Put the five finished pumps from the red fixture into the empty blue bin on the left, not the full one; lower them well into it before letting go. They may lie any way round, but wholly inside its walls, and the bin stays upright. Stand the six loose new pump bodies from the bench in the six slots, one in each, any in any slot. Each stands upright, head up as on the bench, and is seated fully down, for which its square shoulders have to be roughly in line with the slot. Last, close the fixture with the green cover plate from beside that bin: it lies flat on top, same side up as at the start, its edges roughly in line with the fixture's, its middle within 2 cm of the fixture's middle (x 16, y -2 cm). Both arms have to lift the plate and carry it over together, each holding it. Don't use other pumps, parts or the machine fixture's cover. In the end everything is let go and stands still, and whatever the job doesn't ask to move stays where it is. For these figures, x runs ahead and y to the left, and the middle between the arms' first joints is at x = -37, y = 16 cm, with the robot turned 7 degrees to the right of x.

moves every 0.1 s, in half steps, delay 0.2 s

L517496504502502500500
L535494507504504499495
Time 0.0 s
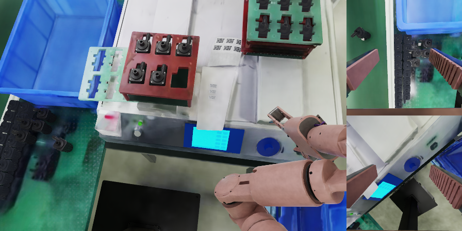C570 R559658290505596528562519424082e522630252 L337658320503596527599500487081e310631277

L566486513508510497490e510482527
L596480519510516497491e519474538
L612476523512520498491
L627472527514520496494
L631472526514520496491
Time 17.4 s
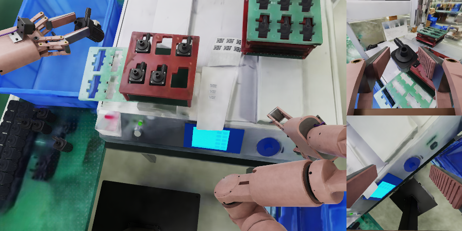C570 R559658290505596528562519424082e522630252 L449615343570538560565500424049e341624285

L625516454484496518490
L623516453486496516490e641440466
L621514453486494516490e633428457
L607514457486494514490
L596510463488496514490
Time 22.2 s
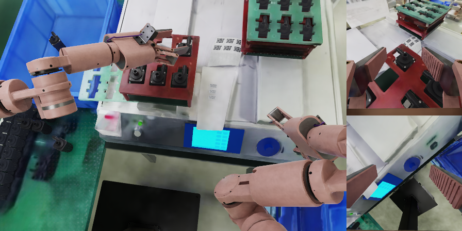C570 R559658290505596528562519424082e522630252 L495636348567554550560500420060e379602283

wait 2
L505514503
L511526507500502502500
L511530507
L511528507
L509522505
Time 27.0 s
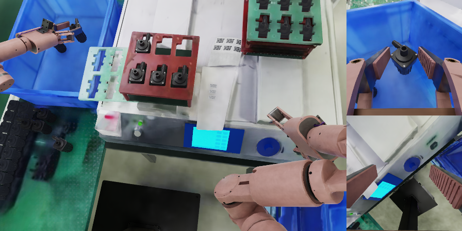C570 R559658290505596528562519424082e522630252 L396683399540555573587501452049e329632281

L502538500
L500526500
L502510500
hold
hold
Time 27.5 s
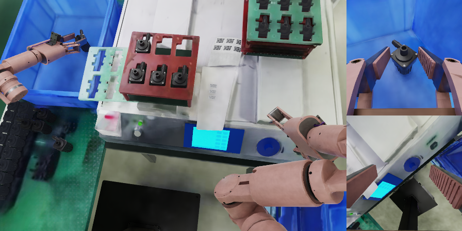C570 R559658290505596528562519424082e522630252 L396694398540555573588501452049e334634279

hold
L500500500500500500514
L500498500500500500513
L500500500500500500511
hold
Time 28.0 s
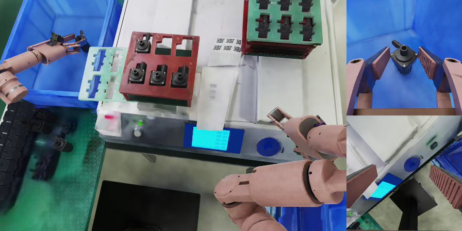C570 R559658290505596528562519424082e522630252 L396693398540555574588501452058e334634279

hold
hold
L497484496
L495468493
L489446477500496500500
L483434462500490500500
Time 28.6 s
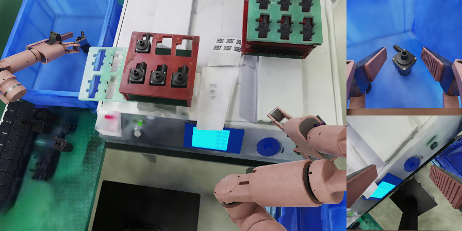C570 R559658290505596528562519424082e522630252 L396689398540555574588501452060e333636276

L475436433500480500500
L465442410500470500500
L462452400500464498500
L463458396500464498500
L467466392500466498500
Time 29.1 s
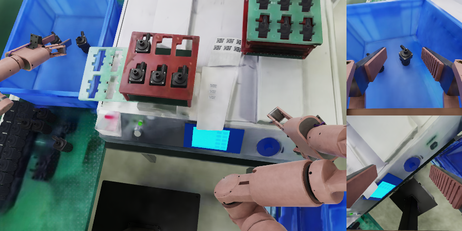C570 R559658290505596528562519424082e522630252 L387672379521555581596501474060e334645260

L463470390500464498500
L465476390500464498500
L465480390498466498500
L464488388498466498500e520504441
L462494388500464500500e504504453
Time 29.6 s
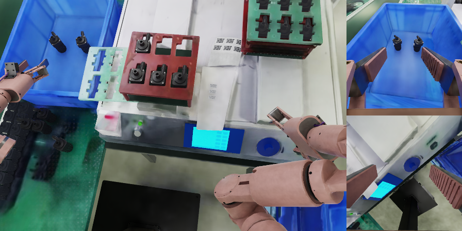C570 R559658290505596528562519424082e522630252 L375663346490555583599500512060e348652235

L467516392500466502500
L471536393500466500500
L477564404498468500500e491502463
L486588417498470500500e484504484
L492588441500476502500
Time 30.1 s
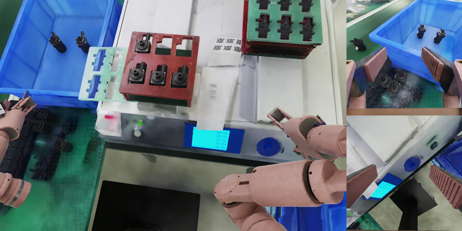C570 R559658290505596528562519424082e522630252 L367670320465555576590499543060e352652221

L496586458500482502500
L498564474498488502500
L500540486498494502500e493504525
L501518494e487506526
hold
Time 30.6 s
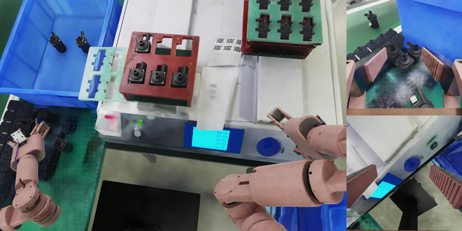C570 R559658290505596528562519424082e522630252 L365690309452555569582500557060e351652219

hold
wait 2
L497516506
L492530515
L488534518500502500500
L488536518e474506528
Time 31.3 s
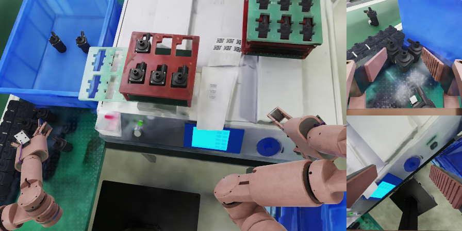C570 R559658290505596528562519424082e522630252 L365693310452554569582500557060e349653223

L490530514e478506531
L494520515
L495514509
L497508505
L500504502500500500460
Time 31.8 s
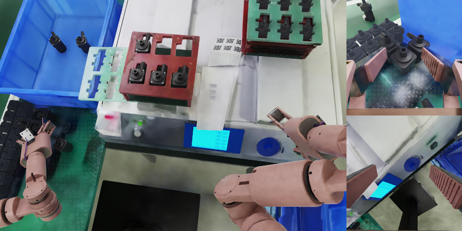C570 R559658290505596528562519424082e522630252 L363700314453554570583500556060e345654227

L500500500500500500460
L500500500500500500460
L500500500500500500460
L500500500500500500460
hold
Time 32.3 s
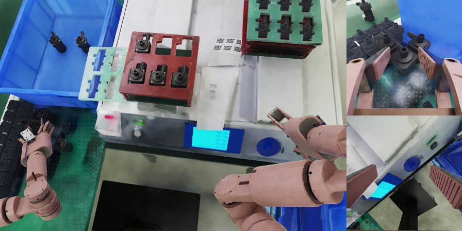C570 R559658290505596528562519424082e522630252 L362701314453554570583500556049e345654227

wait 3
L500484500
L500468500
L500440500
L500414500
L512394500500504498490
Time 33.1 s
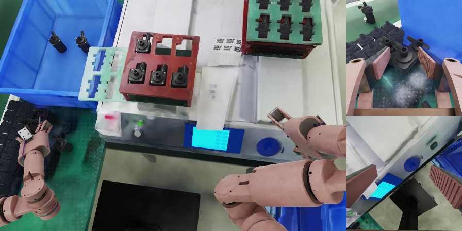C570 R559658290505596528562519424082e522630252 L362691314453554569583502556049e347653229

L525380503500510498490e525494535
L558394508497522496490e530492540
L585410516495532495490
L597428517495538495490
L603440518495540495490
